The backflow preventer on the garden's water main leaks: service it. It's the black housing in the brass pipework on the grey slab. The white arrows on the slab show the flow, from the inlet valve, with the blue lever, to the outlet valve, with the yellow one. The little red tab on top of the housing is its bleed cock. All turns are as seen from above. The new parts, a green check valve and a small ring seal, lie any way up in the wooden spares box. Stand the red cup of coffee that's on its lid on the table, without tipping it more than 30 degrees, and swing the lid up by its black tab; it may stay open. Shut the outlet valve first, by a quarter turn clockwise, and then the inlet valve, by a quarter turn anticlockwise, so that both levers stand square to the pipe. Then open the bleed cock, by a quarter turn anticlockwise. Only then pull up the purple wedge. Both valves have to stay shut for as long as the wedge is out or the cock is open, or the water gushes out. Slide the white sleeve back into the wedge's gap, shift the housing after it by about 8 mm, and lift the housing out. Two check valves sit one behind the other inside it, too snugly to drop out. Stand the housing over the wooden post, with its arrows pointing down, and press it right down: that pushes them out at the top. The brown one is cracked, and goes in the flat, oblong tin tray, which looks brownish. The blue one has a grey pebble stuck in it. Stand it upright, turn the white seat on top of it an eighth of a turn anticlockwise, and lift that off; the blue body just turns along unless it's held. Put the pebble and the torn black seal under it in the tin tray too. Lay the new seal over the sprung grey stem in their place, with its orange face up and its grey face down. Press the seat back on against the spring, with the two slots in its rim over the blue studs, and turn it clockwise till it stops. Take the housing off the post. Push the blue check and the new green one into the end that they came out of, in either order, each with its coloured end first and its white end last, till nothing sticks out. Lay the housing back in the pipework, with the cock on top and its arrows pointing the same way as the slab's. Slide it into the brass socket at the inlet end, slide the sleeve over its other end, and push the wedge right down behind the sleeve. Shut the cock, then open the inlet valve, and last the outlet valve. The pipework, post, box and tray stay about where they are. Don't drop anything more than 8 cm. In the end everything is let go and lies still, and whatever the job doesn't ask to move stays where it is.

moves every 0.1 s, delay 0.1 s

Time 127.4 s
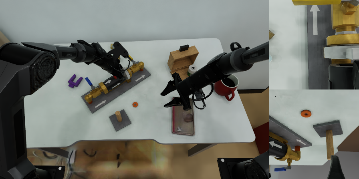C561 R522646320434574487519500402045 L481658363538589526558500418000

L503496503
L496495499
L485488490
L474482482
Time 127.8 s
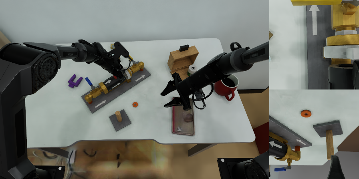C561 R522646320434574487519500402045 L481658362538589526557499418000

L472480483
L474481489
L484488496
L492493499
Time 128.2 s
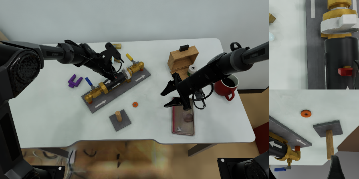C561 R522646320434574487519500402045 L473653357539588526557500418000

L497496500
L497497501
L498497501
L498497501
L497497501
L497497501
L498497501
L498497502
L498497502
L498497502
L498497502
L498497502
L498498502
L498498501
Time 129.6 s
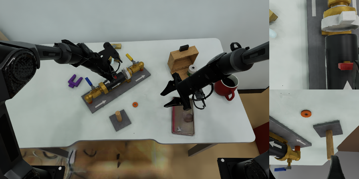C561 R522646320434574487519500402045 L473652356539588527557500418000

hold
hold
hold
hold
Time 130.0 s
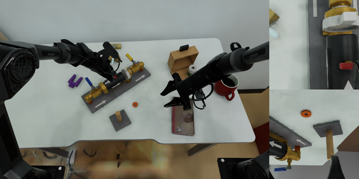C561 R522646320434574487519500402045 L472652356539588527557500418000

hold
L500501500499500500540
L500500500500500500540
L500500500500500500540
L500500500500500501540
L500503500500500500528
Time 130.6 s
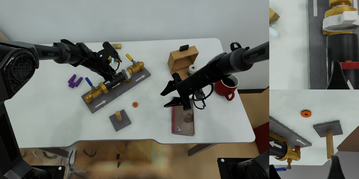C561 R522646320434574487519500402045 L472652356539588527558500418051

L499506500500500500513
L498519501
L497532501501500499500
L497541500
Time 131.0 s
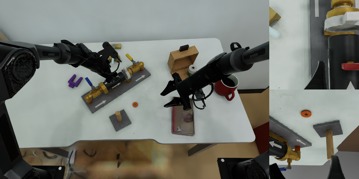C561 R522646320434574487519500402045 L472653357539588528558501419070

L497544499
L499535499
L500527499
L500516499
